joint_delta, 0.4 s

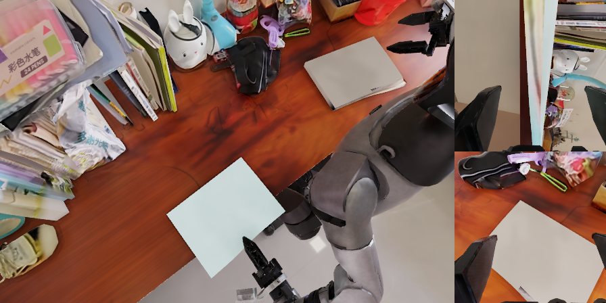R joints 14 -38 -64 -50 8 78 86, 170 -269 183, 72 34 -61, 41 -91 -3, 81. L joints 45 15 40 31 -70 48 -78, 3 280 9, 98 -3 -19, 19 3 98, 72. Camera 34 315 701, 25 -18 -95, -59 -81 0

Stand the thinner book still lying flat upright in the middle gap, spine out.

L454511494547510477469501
